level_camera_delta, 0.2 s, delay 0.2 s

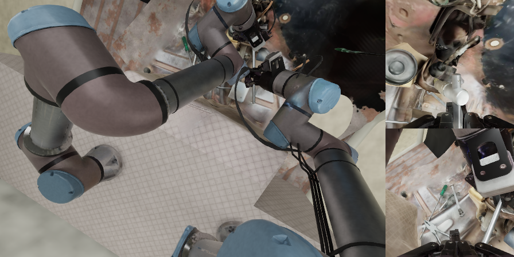R 55 726 87, -52 80 31, 79 31 52, 0. L 76 817 218, 30 95 -12, 95 -29 6, 13. Camera 1105, -21 96 -19, 98 22 0

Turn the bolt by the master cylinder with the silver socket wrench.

R500500500500500500501 L498504500500500500488
